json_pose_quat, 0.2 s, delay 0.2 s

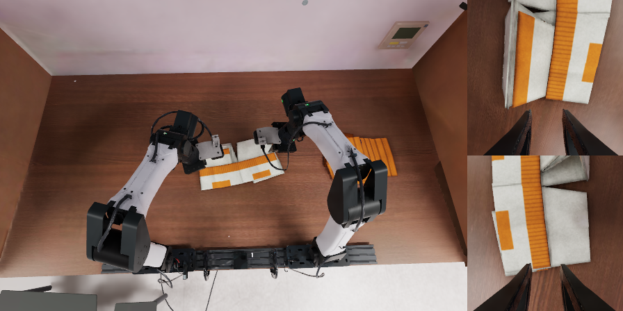R 356 -116 111, 0 35 -94, 99 13 5, 28. L 312 125 114, 15 -23 -96, -96 -27 -8, 29. Camera 27 30 901, 36 -2 -93, -3 -100 1
{"right": {"position": [0.356, -0.116, 0.111], "rotation": [0.118, -0.644, -0.743, -0.135], "gripper": 0.028}, "left": {"position": [0.312, 0.125, 0.114], "rotation": [0.049, 0.785, -0.604, 0.131], "gripper": 0.029}}

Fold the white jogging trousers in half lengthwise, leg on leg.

{"right": {"position": [0.362, -0.117, 0.116], "rotation": [0.109, -0.620, -0.764, -0.140]}, "left": {"position": [0.315, 0.117, 0.119], "rotation": [0.056, 0.763, -0.629, 0.140], "gripper": 0.028}}
